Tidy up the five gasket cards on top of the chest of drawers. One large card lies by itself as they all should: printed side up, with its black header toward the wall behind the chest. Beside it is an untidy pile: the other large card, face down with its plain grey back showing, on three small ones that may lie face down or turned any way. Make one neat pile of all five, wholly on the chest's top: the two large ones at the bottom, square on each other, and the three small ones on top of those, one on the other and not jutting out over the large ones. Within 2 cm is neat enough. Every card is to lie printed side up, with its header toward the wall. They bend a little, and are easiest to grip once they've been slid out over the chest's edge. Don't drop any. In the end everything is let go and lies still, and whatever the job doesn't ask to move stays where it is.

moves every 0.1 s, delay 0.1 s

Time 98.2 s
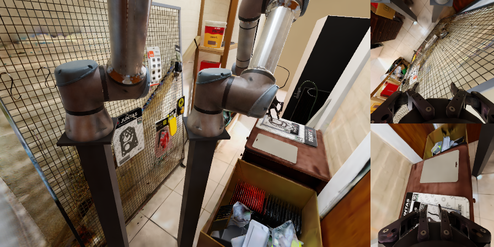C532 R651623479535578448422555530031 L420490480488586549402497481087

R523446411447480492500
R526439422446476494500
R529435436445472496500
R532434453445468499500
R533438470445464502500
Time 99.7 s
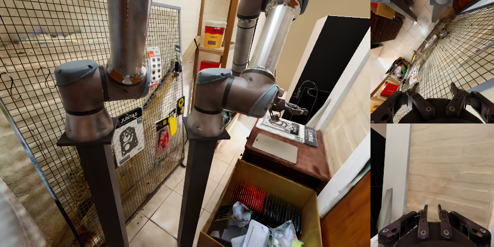C532 R670597458597512478481483403031 L420490480488586549402497481087

R473548509478477528500
R471545504481480526500
R472539501485484523500
R475532498488488519500
R481523498492492514500
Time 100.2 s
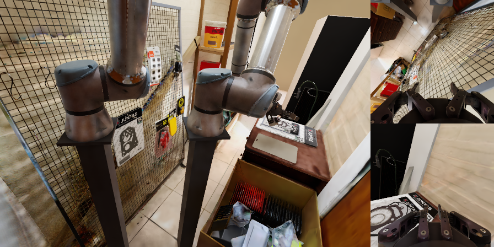C532 R664609460594533494507464407031 L420490480488586549402497481087

R487515498495495509500
R492508498497497505500
R495504499498498503500
R497502499
R498501499
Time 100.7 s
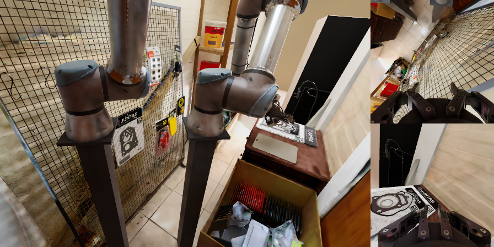C532 R660614460591542497516460410031 L420490480488586549402497481087

hold
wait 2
R501502501501501501500
R503507502504501504500
R506516504508503509500
R508526506512505516500
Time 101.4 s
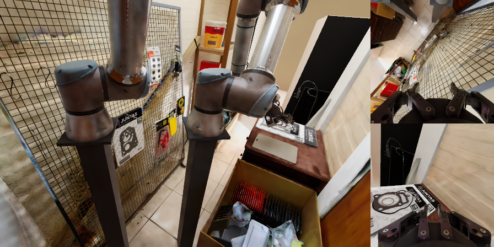C532 R659614460590544498517460410031 L420490480488586549402497481087

R509536505517508523500
R507542504521512530500
R503546501525518536500
R497545497528524541500
R490541494529530545500
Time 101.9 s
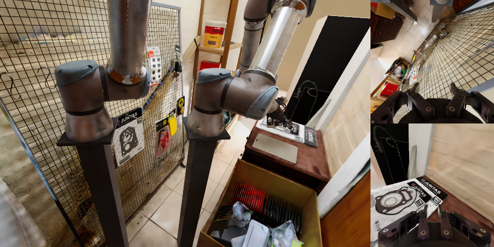C532 R661625461576565500516481403031 L420490480488586549402497481087

R483532491529535547500
R477522490528539548500
R474511490526541547500
R473500491522541544500
R474493493519538539500
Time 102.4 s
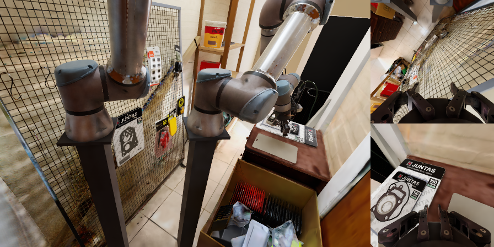C532 R656634459538592504483512402031 L420490480488586549402497481087

R478488495514533533500
R484489496510526524500
R490491498506517516500
R495495498504510509500
R498498499502506505500
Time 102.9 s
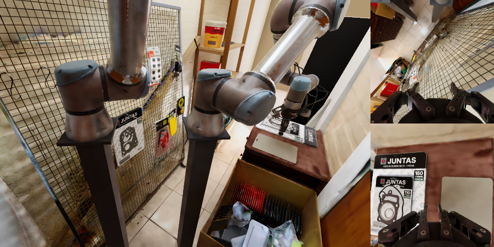C532 R650631458509599511448514416031 L420490480488586549402497481087

R500500499501503502500
hold
hold
hold
hold
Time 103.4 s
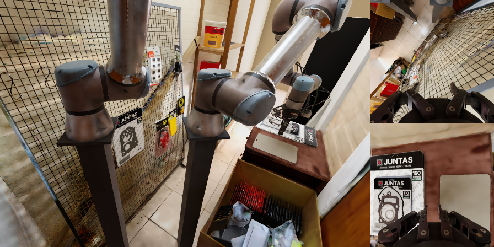C532 R650631458507599512446514417031 L420490480488586549402497481087

hold
hold
R501505501500500500488
R502511501500500500488
R502516502500500500488
R503520502
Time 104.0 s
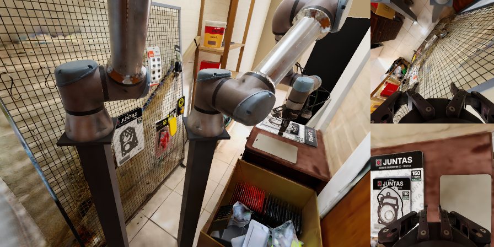C532 R650633458507599512446514417022 L420490480488586549402497481087

R502520502
R501520501
R501516501
R500514501
R500510500
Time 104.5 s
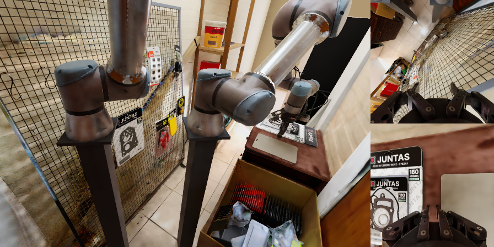C532 R650638458507599512446514417019 L420490480488586549402497481087

R499508499
R498505498
R498503497
R496502495
R495501493
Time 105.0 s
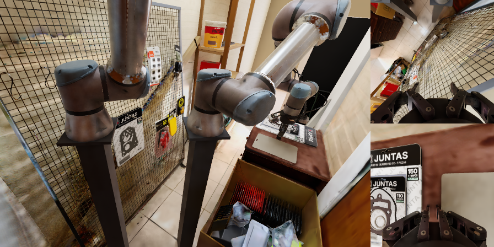C532 R650640458508599512446514417019 L420490480488586549402497481087

R494500492
R494499491
R494498491
R493498490
R492498488
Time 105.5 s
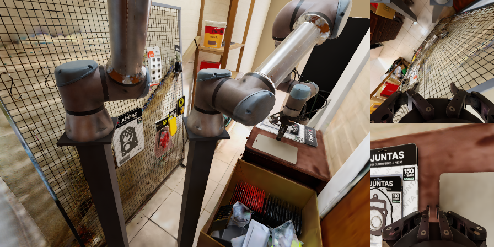C532 R649641456507599512446514417019 L420490480488586549402497481087

R490499486
R489499484
R488499483
R488499482
R487498481
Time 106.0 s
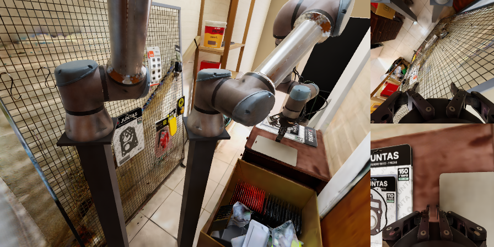C532 R646641451508599512446514417019 L420490480488586549402497481087

R487498481
R487498481
R487498481
R488499482
R490499486
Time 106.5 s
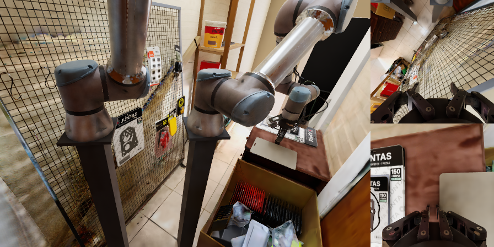C532 R642640446508599512446514417019 L420490480488586549402497481087

R492499489
R494499492
R496496496
R498493498
R499488500
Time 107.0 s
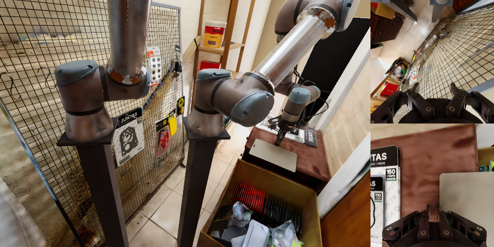C532 R640640443508599512446514417019 L420490480488586549402497481087

R499484500
R498482499
R497481497
R497481496
R496481495
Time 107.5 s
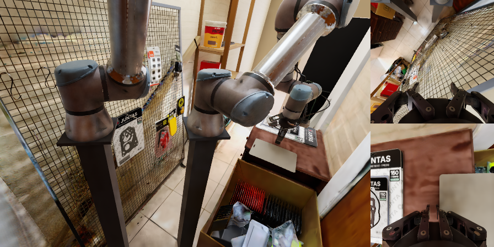C532 R640636442508599512446514417019 L420490480488586549402497481087

R496481495
R496482495
R496486496
R497490497
R498494498
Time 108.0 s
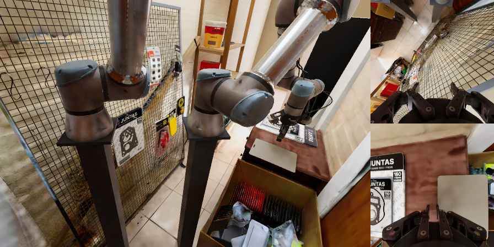C532 R639631441508599512446514417019 L420490480488586549402497481087

R498496499
R499497499
R499498500
hold
hold
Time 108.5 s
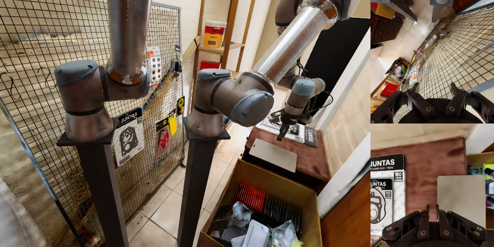C532 R639630441507599512446514417019 L420490480488586549402497481087

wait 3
R499502498
R498505491503501499500
R496509481507502497500
R493513470511503495500
R488515459516504493500
R483516450519505490500
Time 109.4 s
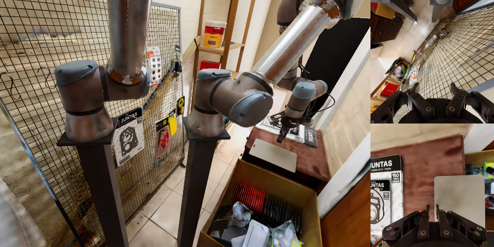C532 R638632436510598518445520419019 L420490480488586549402497481087

R477514443521505487500
R470509439522505484500
R464503438522505481500
R458495439521504478500
R454488443519504476500
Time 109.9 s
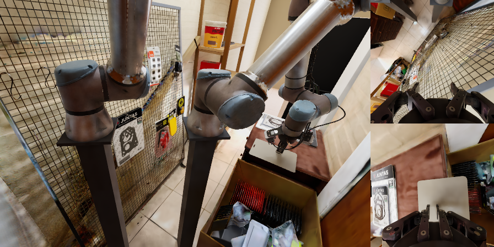C532 R630636420524590536445543428019 L420490480488586549402497481087

R452482449516503476500
R452478457513503476500
R455477465510503478500
R462478474507502481500
R471482482505502486500
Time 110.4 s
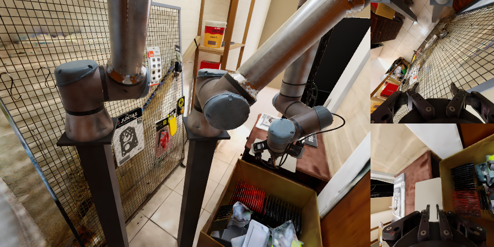C532 R615630405547574549457567440019 L420490480488586549402497481087

R481488489503501491500
R489492494502501495500
R494496497
R497498498
hold
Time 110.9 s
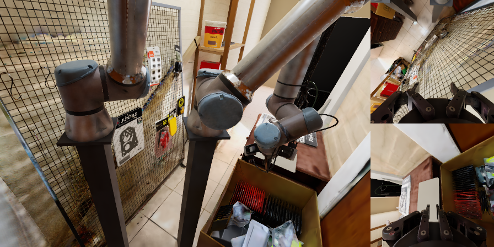C532 R611627402553569550462572442019 L420490480488586549402497481087

hold
hold
hold
hold
hold
R501506501506500496512
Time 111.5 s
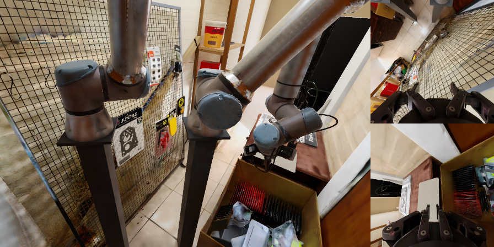C532 R610627402553568550462572442019 L420490480488586549402497481087

R501511502512500492512
R501516502518500488512
R502519502522500485512
R502521502525500484500
R501521502525500484500
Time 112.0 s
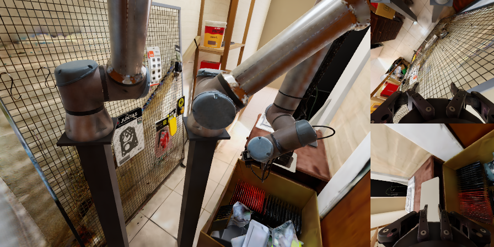C532 R611631403560554560470584454031 L420490480488586549402497481087

R500517502520500488500
R499516501519500488500
R499516501518500489500
R500514501516500490500
R501514503517500489500
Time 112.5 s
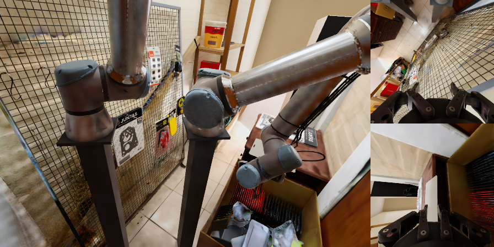C532 R611635403565533568481594472031 L420490480488586549402497481087

R501513504517500489500
R502512505517500489500
R501509504513499492500
R502507505512499493500
R503505506511499493500
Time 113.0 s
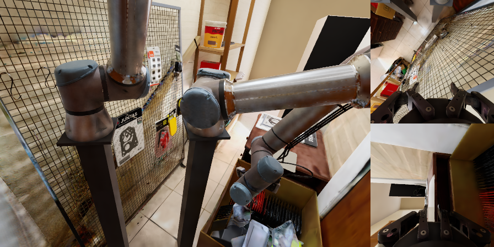C532 R612639404568514572492599488031 L420490480488586549402497481087

R504504506510500494500
R504504507510500494500
R503503506508500495500
R503502506506500497500
R503501506503500498500
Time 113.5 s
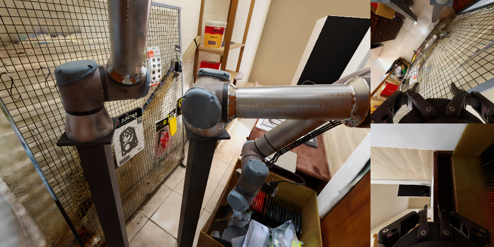C532 R613640406569501573499600499031 L420490480488586549402497481087

R503501506
R503501506
R503501505
R502501505
R502501504
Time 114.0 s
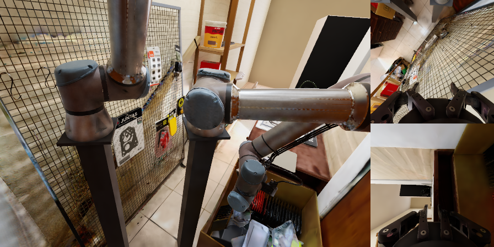C532 R614640407569500573500600500031 L420490480488586549402497481087

R502501504
R502501504
R501501504
R501501504
R501501504
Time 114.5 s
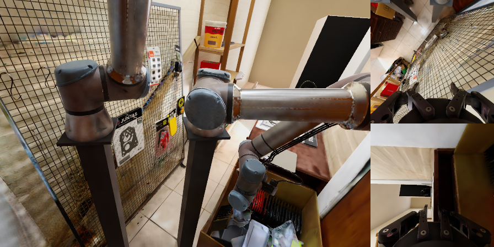C532 R615640408569500573500600500031 L420490480488586549402497481087

R501501505
R502501505
R502501505
R502501504
R501501503
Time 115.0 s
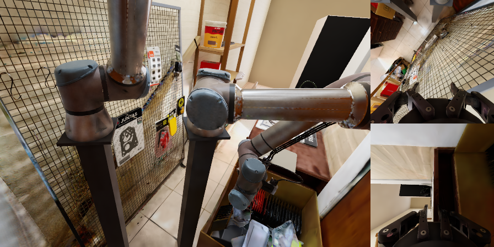C532 R615640409569500573500600500031 L420490480488586549402497481087

R500501502
hold
hold
hold
R500500500500500500468
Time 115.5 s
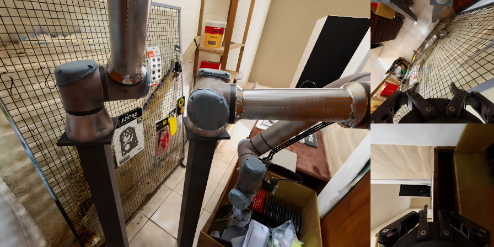C532 R615641410569500573500600500031 L420490480488586549402497481087

R500500500500500500468
R500500500500500500468
hold
R500500500500500500481
R500500500500500500494
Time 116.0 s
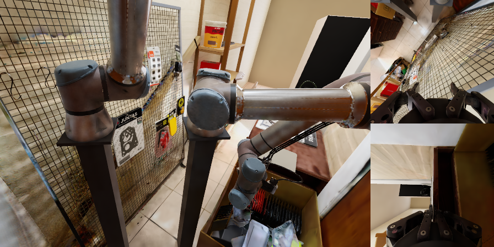C532 R615641410569500573500600500005 L420490480488586549402497481087

R500500500500500500495
R500500500500500500495
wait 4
R500495500
R500489500
R500484500
R501480500
R501478500
R501477500
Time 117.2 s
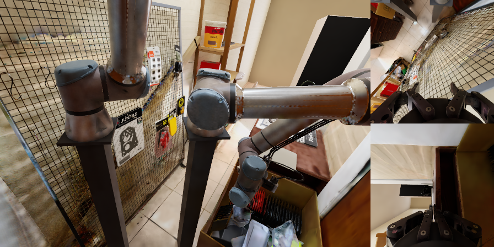C532 R615638410569500573500600500005 L420490480488586549402497481087

R501482500
R501488500
R501493500
R501496500
R501498499
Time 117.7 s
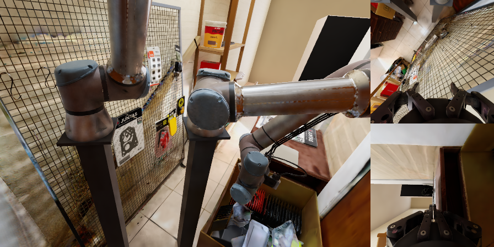C532 R615633410569500573500600500005 L420490480488586549402497481087

R500498499
R500499499
hold
hold
hold
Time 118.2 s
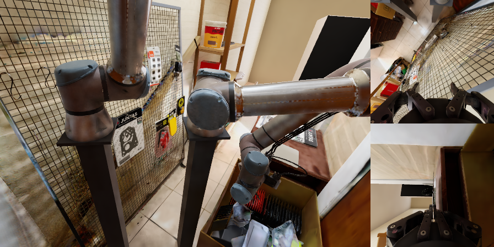C532 R615633410569500573500600500005 L420490480488586549402497481087

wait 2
R502499501501500501495
R508495502503500503495
R517490503506501508495
R527482506510502512495
R537475509514503518495
R545467513518504523495
R552460518521505527495
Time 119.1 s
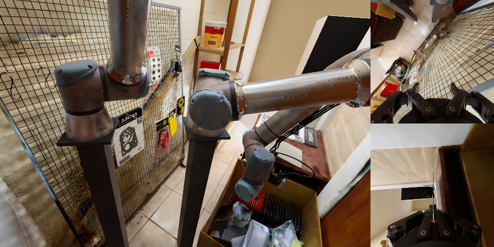C532 R622628411570501572489599509005 L420490480488586549402497481087

R555454523524506531495
R555449528527507533495
R552445533528508535495
R548442537530509537495
R541441540530510537495
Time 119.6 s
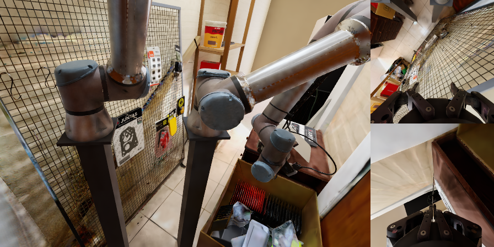C532 R638615417573505568463587533005 L420490480488586549402497481087

R533440541530510537495
R525441540529511536495
R516443538528511535495
R509446535527512533495
R502450531525512530495
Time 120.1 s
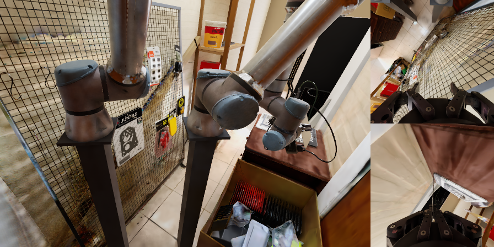C532 R648596429577514562440549563005 L420490480488586549402497481087

R497455527523512527495
R493460522520511524495
R492467517517509520495
R492474512514508516495
R493481508510505511495
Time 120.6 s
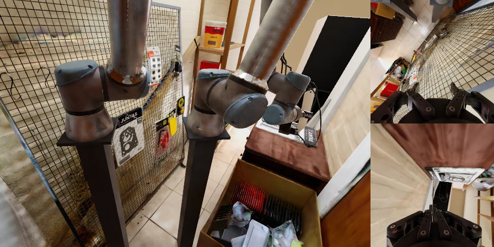C532 R648584436579521557439520577005 L420490480488586549402497481087

R495488505506504507495
R497494503504502504495
R498497502
R499499502
hold
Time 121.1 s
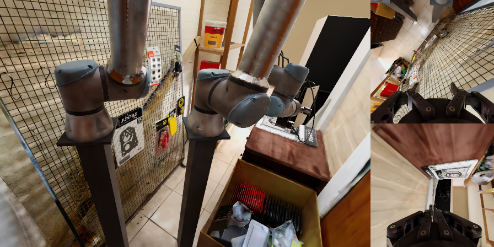C532 R646580437580522556441509580005 L420490480488586549402497481087

hold
hold
R501501501
R503502504502499502495
R506505509506499505495
R510508516510498509495
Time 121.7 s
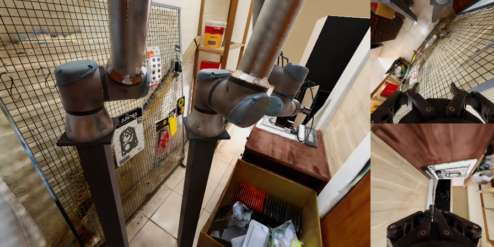C532 R646581438580523556441508580005 L420490480488586549402497481087

R515512523514498513495
R518516529518498516495
R521520534522498520495
R523524538525497524495
R525529541527497527495
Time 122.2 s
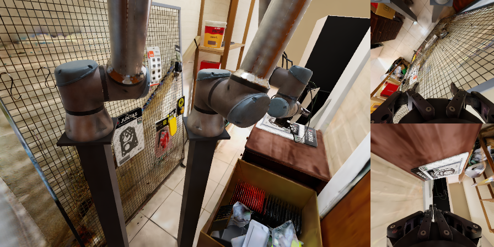C532 R650584445575524561439488579005 L420490480488586549402497481087

R526533544529497530495
R526538545530497533495
R525542545530497535495
R523545544530497537495
R521548542529497539495
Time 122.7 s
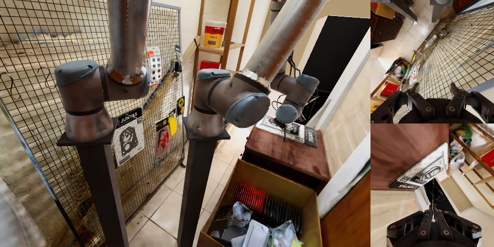C532 R658594458565526571447447567005 L420490480488586549402497481087

R519550539528497539495
R516552536527497540495
R513552533525497539495
R511552529523497538495
R508549525521497536495
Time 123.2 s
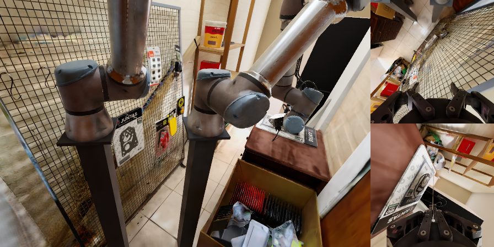C532 R663609470552527581474414545005 L420490480488586549402497481087

R506546521518497533495
R504542517516498530495
R502536514513498526495
R501530510510498521495
R501521507507499515495
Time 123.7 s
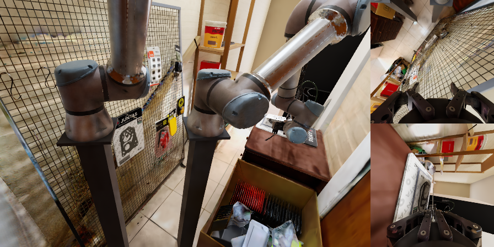C532 R665622477540526588504404527005 L420490480488586549402497481087

R501514504504499510495
R501508502502500505495
R501505500501500503495
R501502499
R501501499
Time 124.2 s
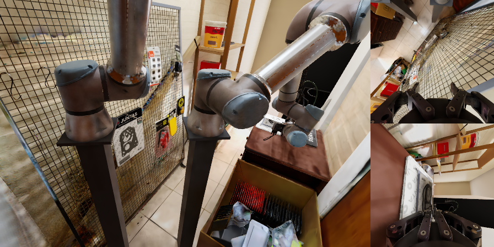C532 R665627479537526589514404522005 L420490480488586549402497481087

hold
hold
hold
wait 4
R500502500494500504527
R500504500487500508527
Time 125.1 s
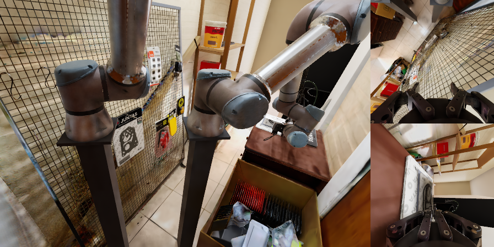C532 R665627478537527589515404522005 L420490480488586549402497481087

R501505501481500512527
R501505502477500514527
R501505501475499516517
R501505501473499516500
R500505501473499517500
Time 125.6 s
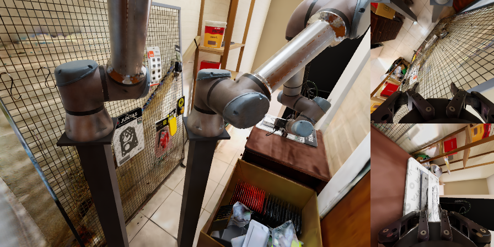C532 R665629478533547582526412539031 L420490480488586549402497481087

R500506501473499517500
R498504498476500515500
R496503495479500513500
R493503491482500510500
R492502489485500509500
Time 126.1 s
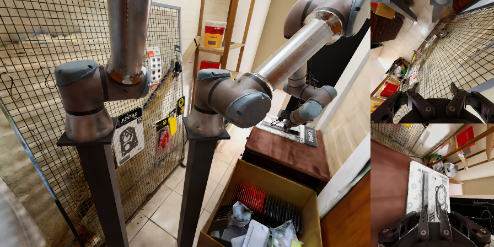C532 R665631478523571567539430560032 L420490480488586549402497481087

R491500488486500508500
R491499488487500508500
R493498491490500506500
R495494493489499507500
R496490495488499508500
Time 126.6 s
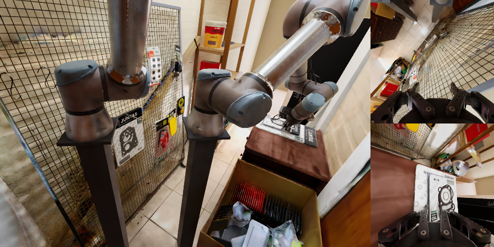C532 R663631474516582556545444570032 L420490480488586549402497481087

R498486497485499509500
R498483499484500510500
R499481500483500511500
R499480501483500511500
R500485501487500509500
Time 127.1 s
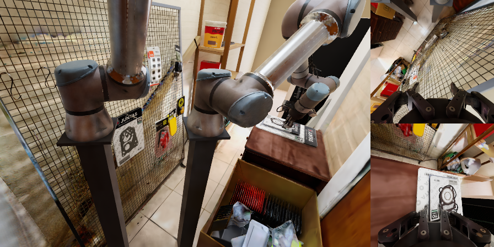C532 R662627473508590544549458576032 L420490480488586549402497481087

R500490501491500506500
R500494501494500503500
R499497501497500502500
hold
hold
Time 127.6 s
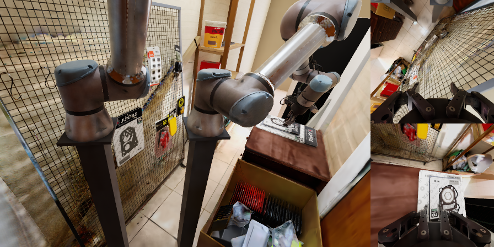C532 R662624473502594535552469580032 L420490480488586549402497481087

hold
hold
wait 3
R505492500498500499500
R515469498494501498500
R526438496488503496500
